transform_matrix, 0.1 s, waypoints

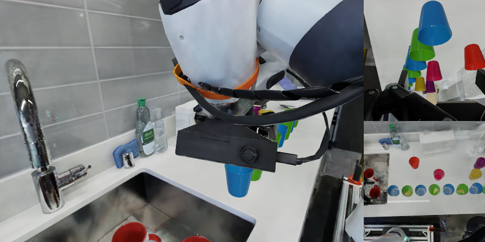R 283 88 196, 19 -68 -71, 96 27 0, 88. Camera 103 470 375, 63 -71 -31, -75 -66 -4
matrix: -0.195 0.962 0.193 0.283 0.678 0.274 -0.682 0.088 -0.709 -0.003 -0.705 0.196; gripper: 0.088

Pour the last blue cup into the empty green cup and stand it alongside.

done
